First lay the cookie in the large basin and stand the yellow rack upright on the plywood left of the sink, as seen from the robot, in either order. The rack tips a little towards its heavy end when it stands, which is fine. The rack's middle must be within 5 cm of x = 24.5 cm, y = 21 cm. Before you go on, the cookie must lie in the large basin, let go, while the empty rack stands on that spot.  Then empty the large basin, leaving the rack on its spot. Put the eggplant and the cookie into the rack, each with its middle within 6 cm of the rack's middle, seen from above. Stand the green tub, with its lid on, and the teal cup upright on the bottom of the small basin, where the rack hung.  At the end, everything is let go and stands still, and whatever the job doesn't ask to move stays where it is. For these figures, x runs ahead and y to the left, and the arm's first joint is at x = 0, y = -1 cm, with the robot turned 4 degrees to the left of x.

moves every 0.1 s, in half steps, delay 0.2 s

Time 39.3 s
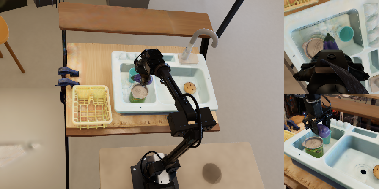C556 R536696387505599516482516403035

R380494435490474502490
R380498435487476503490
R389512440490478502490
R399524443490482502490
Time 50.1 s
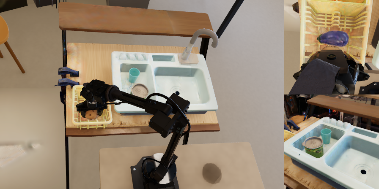C556 R497715357501600498402501480044

R500506500
hold
hold
R500500500501500498514
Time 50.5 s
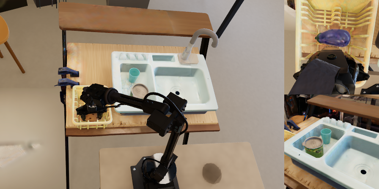C556 R497718356502600497402501480044

R499498502501502498513
R502500501501500498509
hold
hold
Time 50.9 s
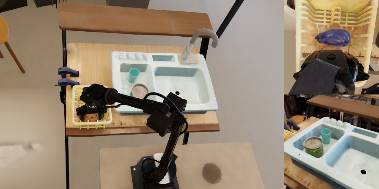C556 R497718356502600497402501481055

hold
hold
hold
hold
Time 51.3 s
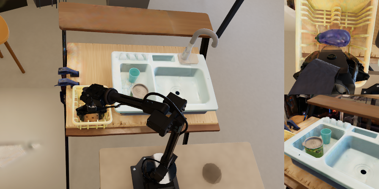C556 R497718356502600498402501480055

hold
R500484503
R500468503
R499440504
R498414509505500504500
R505404509506500505500
R512404507505498504500
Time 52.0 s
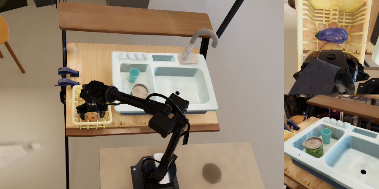C556 R497712356504600496402504480055

R522432508
R531458510505500504500
R523480506
R512490505
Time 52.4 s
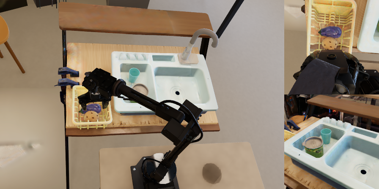C556 R499696356502600499402502479055

R506498502
R504498501
R505498504
R504498501
R504498501
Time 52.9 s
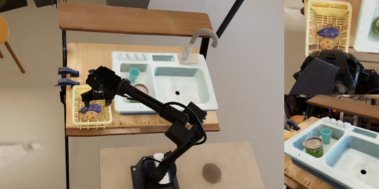C556 R501694357501600501402501479055

hold
hold
hold
hold
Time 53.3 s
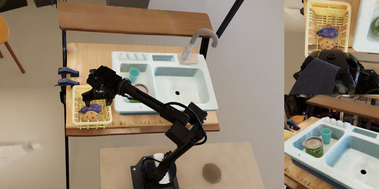C556 R501694357501600501402501479055

hold
hold
hold
hold
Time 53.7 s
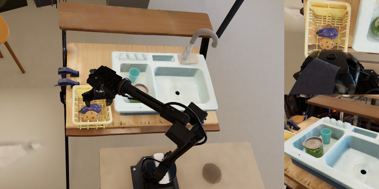C556 R501694357501600501402501479055

hold
hold
hold
hold
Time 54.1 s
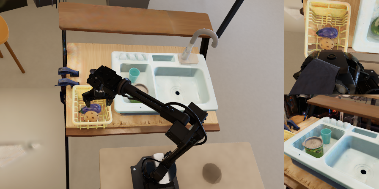C556 R501694357501600501402501479055

hold
hold
hold
hold
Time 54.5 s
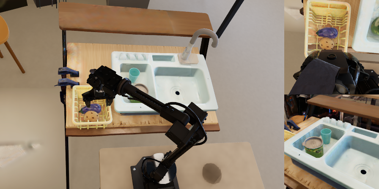C556 R501694357501600501402501479055

done
